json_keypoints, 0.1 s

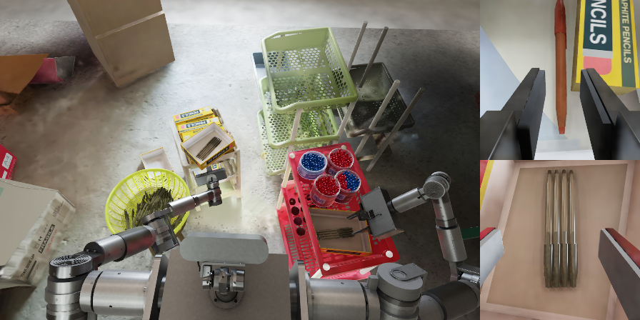R 292 -424 669, -8 53 -84, 99 14 -1, 52. L 693 165 320, 63 16 -76, 32 -95 6, 18. Camera -109 -34 1700, 54 3 -84, 4 -100 0
{"right": {"points": [300.9, -487.9, 769.9, 256.0, -429.1, 668.7, 327.5, -419.4, 668.4]}, "left": {"points": [616.6, 145.6, 410.4, 698.7, 147.0, 320.8, 686.6, 183.2, 318.4]}}

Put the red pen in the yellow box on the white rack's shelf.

{"right": {"points": [302.7, -488.7, 770.6, 258.1, -430.2, 669.1, 329.6, -420.2, 669.2]}, "left": {"points": [604.9, 144.7, 427.5, 691.4, 147.1, 342.3, 679.6, 182.8, 339.7]}}
